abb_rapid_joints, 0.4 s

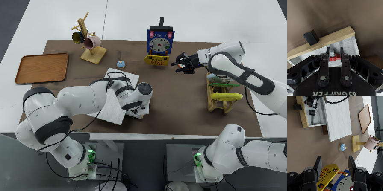R joints 60 -40 -41 -142 26 137 -151, 426 -168 309, 12 76 -64, 33 58 75, 48. L joints -49 -1 -15 -138 11 135 63, 280 39 40, 9 12 -99, -78 63 0, 28. Camera -168 -4 1145, 44 1 -90, 2 -100 0
T_ROB_R: MoveAbsJ [60.3,-39.5,-40.5,-142.4,26.1,136.9,-150.9], vmax, fine, tool0;
T_ROB_R: g_MoveTo 48.2;
T_ROB_L: MoveAbsJ [-49.0,-0.8,-14.9,-138.4,10.8,135.3,63.2], vmax, fine, tool0;
T_ROB_L: g_MoveTo 28.0;

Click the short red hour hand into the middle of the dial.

T_ROB_R: MoveAbsJ [60.2,-39.5,-40.4,-142.5,26.1,137.0,-150.9], vmax, fine, tool0;
T_ROB_R: g_MoveTo 47.9;
T_ROB_L: MoveAbsJ [-48.1,1.0,-15.5,-137.5,12.3,136.1,62.3], vmax, fine, tool0;
